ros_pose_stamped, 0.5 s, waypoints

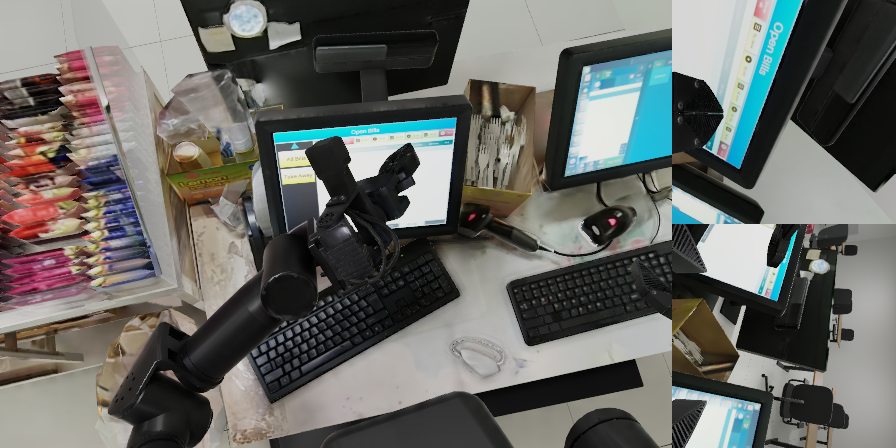R 269 -447 395, 90 35 -28, 37 -93 3, 103. L 497 -157 315, 63 -60 -49, -20 -74 64, 0. Camera 177 39 1145, 26 -6 -96, -22 -97 0
right_pose: {position: {x: 0.2690, y: -0.4469, z: 0.3954}, orientation: {x: -0.783, y: -0.161, z: -0.592, w: 0.101}}
right_gripper: {position: 0.1030}
left_pose: {position: {x: 0.4971, y: -0.1570, z: 0.3150}, orientation: {x: 0.863, y: 0.031, z: 0.354, w: 0.359}}
left_gripper: {position: 0.0000}

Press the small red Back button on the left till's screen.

left_pose: {position: {x: 0.4921, y: -0.2265, z: 0.3139}, orientation: {x: 0.878, y: -0.038, z: 0.379, w: 0.290}}
